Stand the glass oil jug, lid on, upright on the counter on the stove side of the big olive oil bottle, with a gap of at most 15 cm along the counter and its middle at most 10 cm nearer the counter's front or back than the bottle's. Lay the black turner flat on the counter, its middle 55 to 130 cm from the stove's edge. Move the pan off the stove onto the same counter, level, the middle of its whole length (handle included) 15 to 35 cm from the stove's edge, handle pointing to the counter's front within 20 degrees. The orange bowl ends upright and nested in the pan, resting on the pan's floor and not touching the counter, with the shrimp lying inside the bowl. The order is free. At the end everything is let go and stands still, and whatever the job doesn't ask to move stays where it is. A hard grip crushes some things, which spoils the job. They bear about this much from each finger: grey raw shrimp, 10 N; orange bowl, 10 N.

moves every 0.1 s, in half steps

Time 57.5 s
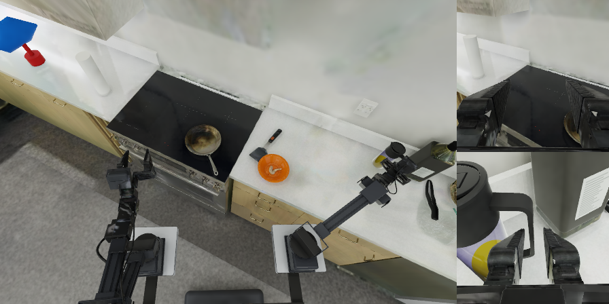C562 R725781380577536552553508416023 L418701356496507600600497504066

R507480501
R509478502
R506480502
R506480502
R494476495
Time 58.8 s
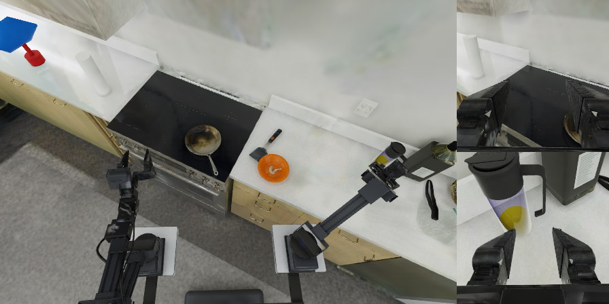C562 R701772369574543551552511415046 L418701356496507600600497504066

R337516571481482546500
R334516571477482544500
R336516565476482542500
R336518562476484539500
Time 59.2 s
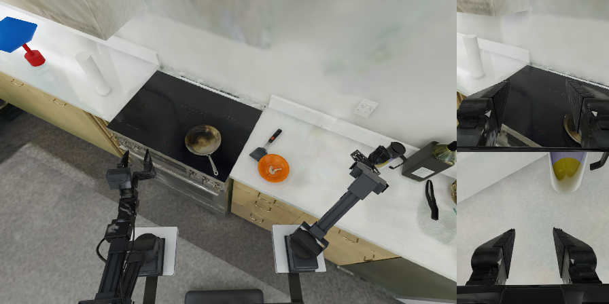C562 R672774383553568551557516420048 L418701356496507600600497504066

R336518562474482535500
R337518561471482533500
R339514565472482531500
R341508569473484527500
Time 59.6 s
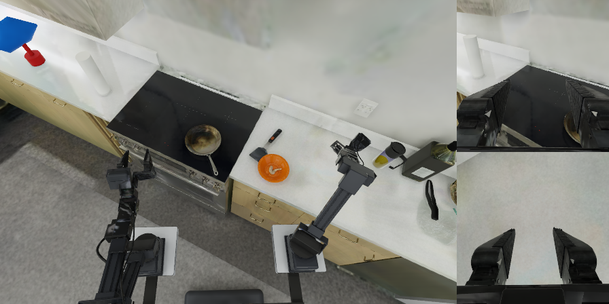C562 R645777394533584543562515423048 L418701356496507600600497504066

R342506570474484523500
R344506569472484518500
R342516564469482519500
R341526559469482516500
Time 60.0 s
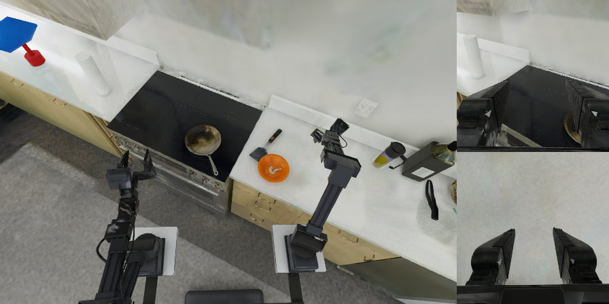C562 R623776406521592534567512426048 L418701356496507600600497504066

R340528558469484513500
R341526559471486510500
R340526558472488508500
R341524556475488505500
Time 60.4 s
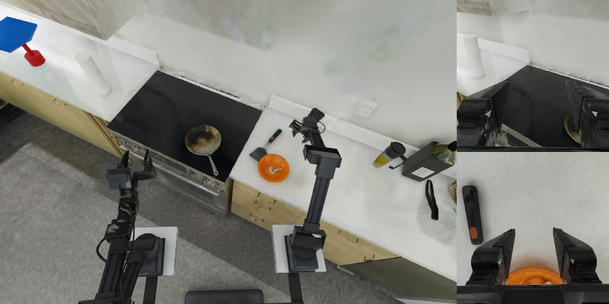C562 R597778417512597521571506430048 L418701356496507600600497504066

R342522557477488502500
R353520553483490502500
R364520549487492500500
R401516533493494499500
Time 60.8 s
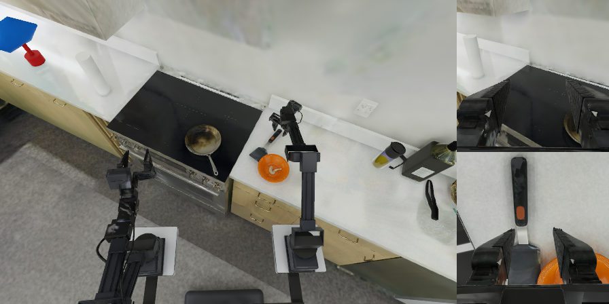C562 R570780429509599512575501434048 L418701356496507600600497504066

R430516520496496499500
R464512509
R484512500
R493510496
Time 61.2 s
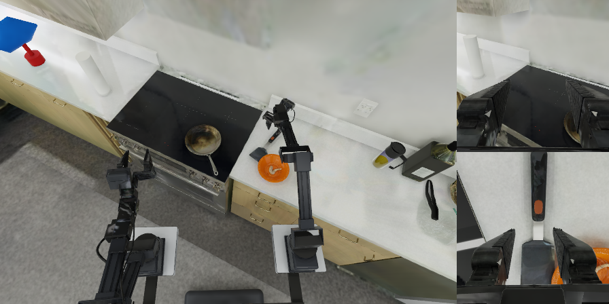C562 R565780431509599512576501435048 L418701356496507600600497504066

R494510495
R492512494
R494512495
R494508495
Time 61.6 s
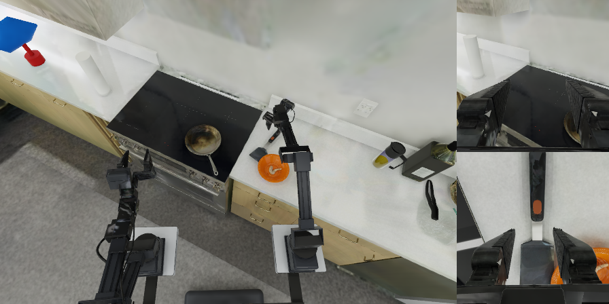C562 R565781431509599511576500435048 L418701356496507600600497504066

R493504496
R491502498
R494502498
R496502499
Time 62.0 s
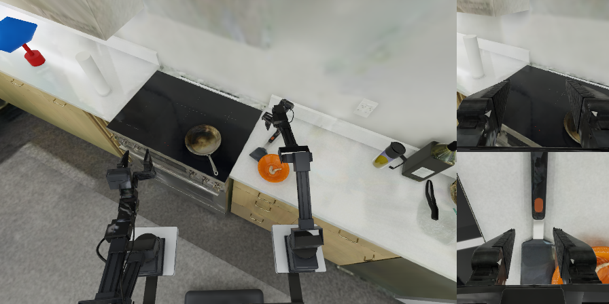C562 R564781431509599510576500435048 L418701356496507600600497504066

hold
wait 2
R506516502503502497500
R509530505508502494500
R516568505517502485500
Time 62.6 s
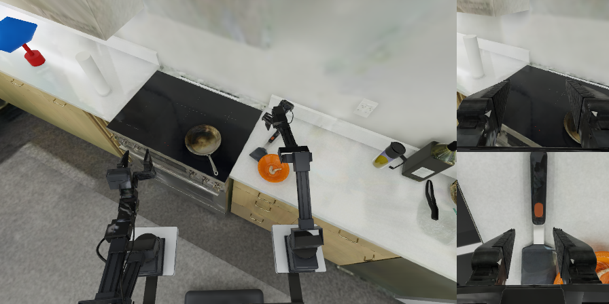C562 R565785432512598514575500434048 L418701356496507600600497504066

R521596506523502478500
R515592507522500479500
R510584503517498485500
R507568498508498491500
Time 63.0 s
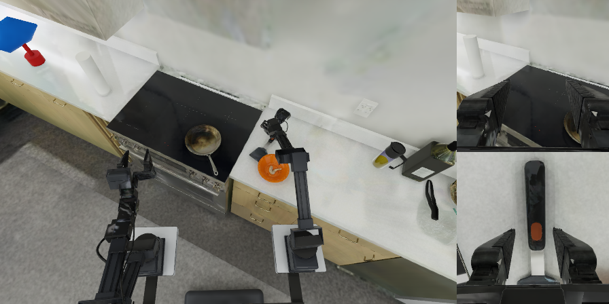C562 R567798433522594525574501433048 L418701356496507600600497504066

R507558495
R502534494
R500514497
hold
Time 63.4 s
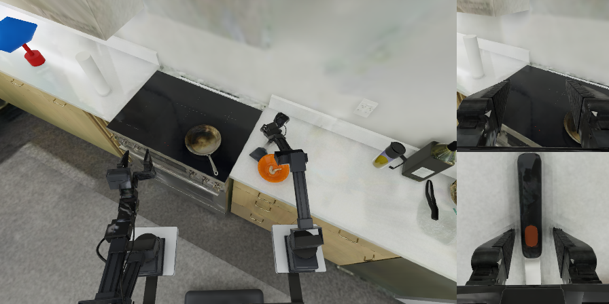C562 R568805432524594525574499433048 L418701356496507600600497504066

R497498503
hold
hold
R499500502500498500460
R499500502500498500460
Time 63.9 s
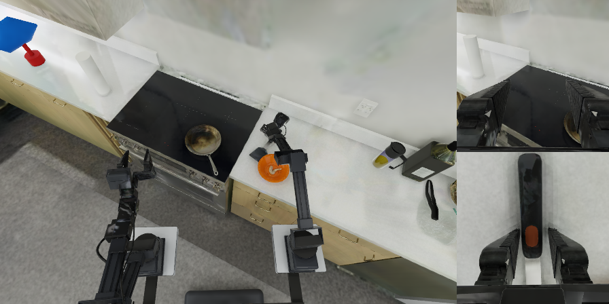C562 R568805432524594526574499433035 L418701356496507600600497504066

R499500502500500500465
R500500500500500500476
R500500500500500500476
R500500500500500500476
R499498502500506500490
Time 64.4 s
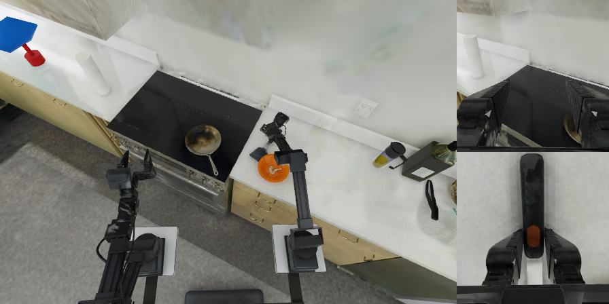C562 R568805433524594526574499433025 L418701356496507600600497504066

R496496502500512500490
R494494501500524500490
R493490502500532500490
R496462502500526500490
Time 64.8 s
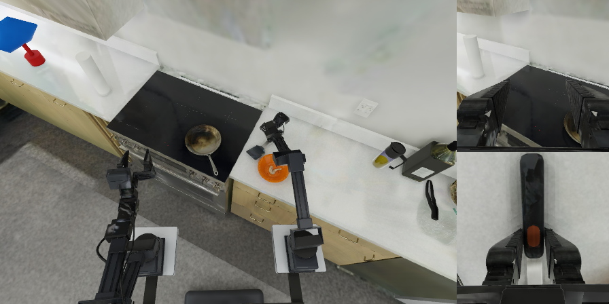C562 R567804433527594523565500424025 L418701356496507600600497504066

R499432502501518498490
R508408499501514498490
R514382501506514499490
R543408479504516498490
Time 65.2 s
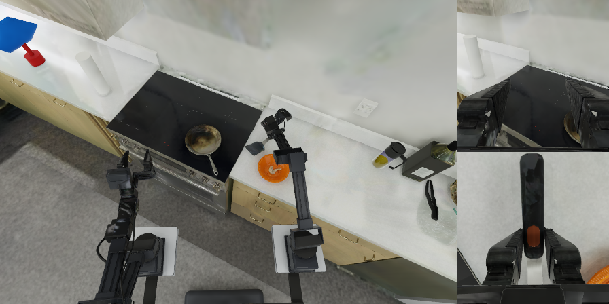C562 R567795431529594519558498419025 L418701356496507600600497504066

R569440456503518500490
R607468432503522500490
R635478419503528500490
R649484410503530500490
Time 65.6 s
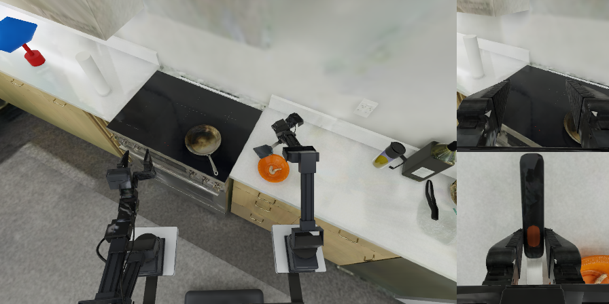C562 R579791421531594516549499413025 L418701356496507600600497504066

R645484407503528500490
R638486403503526500490
R634488403501526498490
R635490401501526498490
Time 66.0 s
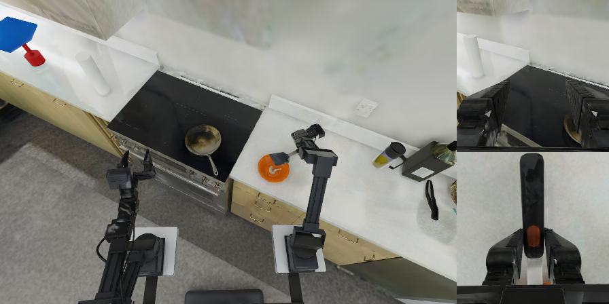C562 R605790403533594511534499406025 L418701356496507600600497504066

R636494399501526498490
R636494397501528498490
R634496395500528500490
R634496395500528500490
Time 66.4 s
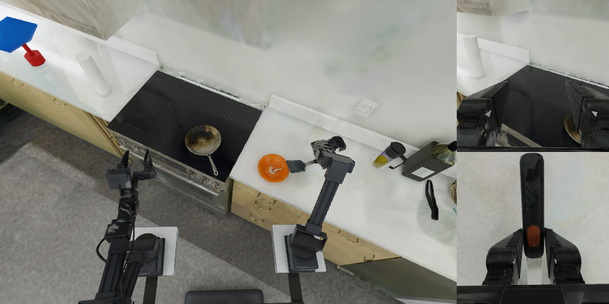C562 R627791387535594506519499402025 L418701356496507600600497504066

R633496394500526500490
R631496393500526500490
R630496394500526500490
R630498392500526500490
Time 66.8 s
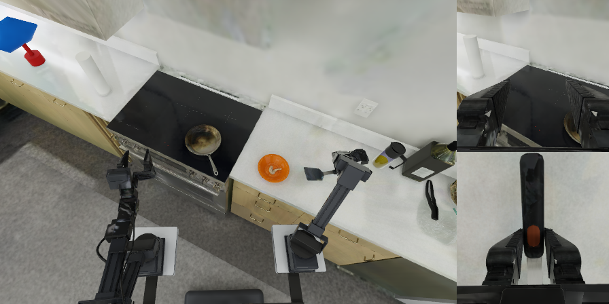C562 R649791371536593501504500400025 L418701356496507600600497504066

R628500390500526500490
R620502397500526500490
R612506403500526500490
R583528426499520502490
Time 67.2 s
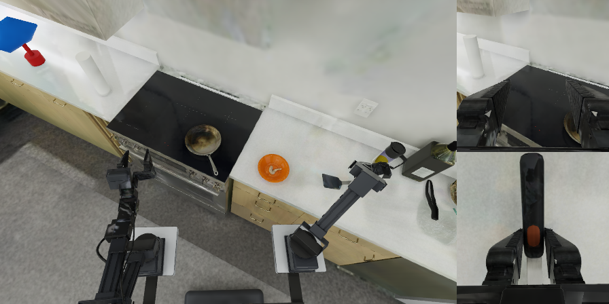C562 R669791356536593497491501400025 L418701356496507600600497504066

R558548444499514502490
R527564467499506502490
R512568482
R504556488
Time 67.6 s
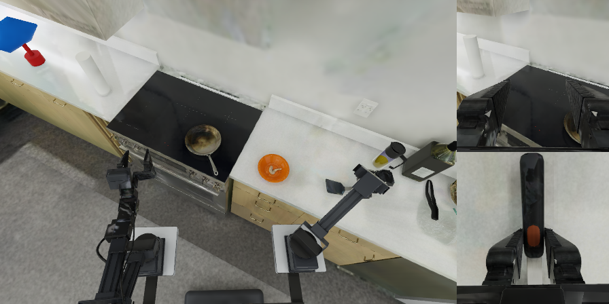C562 R673800352536593496488500401025 L418701356496507600600497504066

R503544487
R503526487
R503514487
R504506488
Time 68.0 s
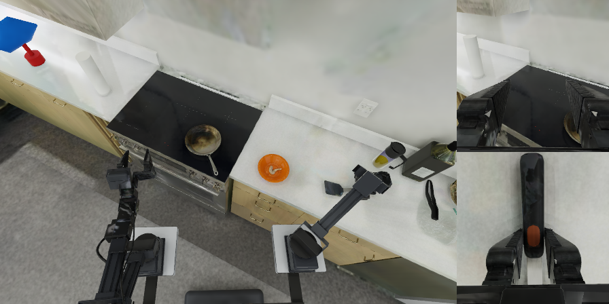C562 R674804352536593496488500401025 L418701356496507600600497504066

R502506488
R503506487
R502506488
R502506488
R502504488
R502502491
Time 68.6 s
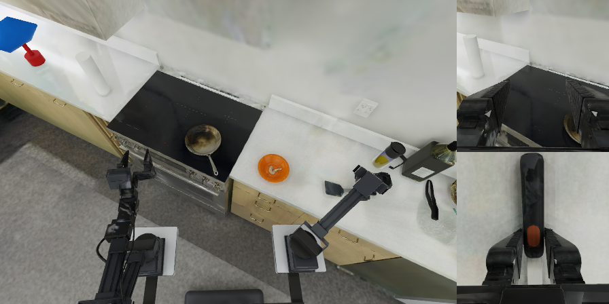C562 R674804351536593496487500401025 L418701356496507600600497504066

R499502494
R497502497
hold
hold
R498502499499500502518 L503510505495500496461
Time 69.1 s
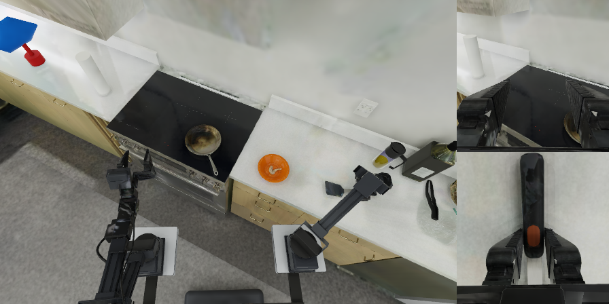C562 R674804351536593495486500401026 L418702356496507600600497504059

R498502499499500502518 L506520512489502494461
R498486499499500502516 L513548529476504485474
R500470500 L516566544465504479494
R499430504 L526592560452502474500
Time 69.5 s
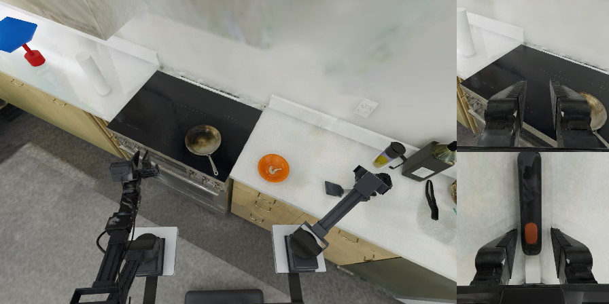C562 R673803350534594494486499401042 L421712360500523597599489503027

R499390507 L533608571443502469500
R479392514500492503500 L538620577438498465500
R456414519497482510500 L536620579438496465500
R416450530494466526483 L535620577441492465500
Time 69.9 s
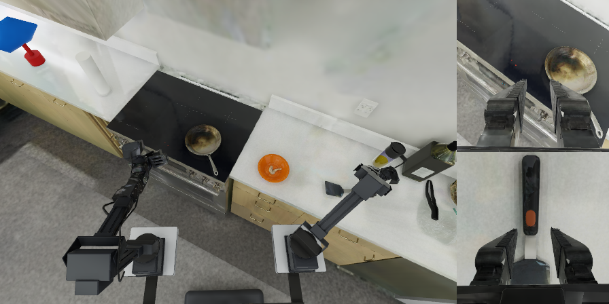C562 R670790350530595494493496400039 L428734371507558581595472512027

R389472544492452538483 L535618577443490466500
R369486550498444547490 L538616580448490465500
R362490552502442551500 L538614580451488465500
R363488551511442553500 L539614578457488465500
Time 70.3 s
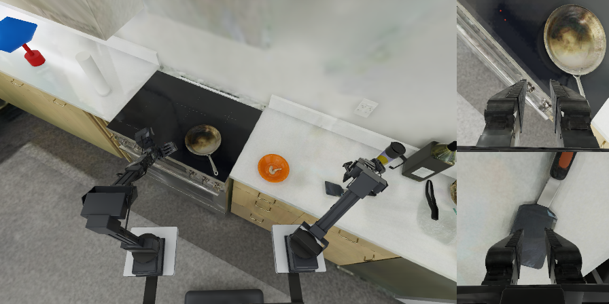C562 R649789357503600497529496404026 L435756382517580557587460531027

R363488551515442554500 L537610582459486464500
R361490550524442556500 L535608583463484462500
R359492550530442558500 L533608583468482461500
R358498547536444560500 L526592576475482464500
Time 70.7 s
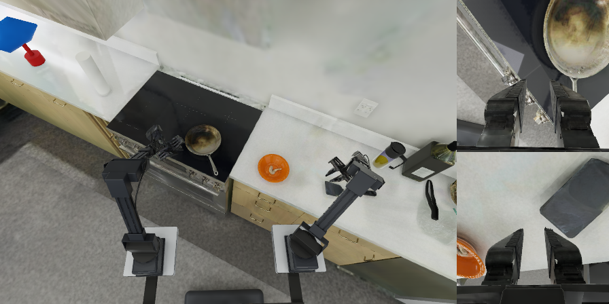C562 R628788365470595507559524423026 L443778394531587538574453549027

R357502543540446561500 L522576572480484468500
R358502544547450559500 L513546557488490477500
R360500546553454559500 L506522543495492483500
R369500540552462553500 L500496528502496491500
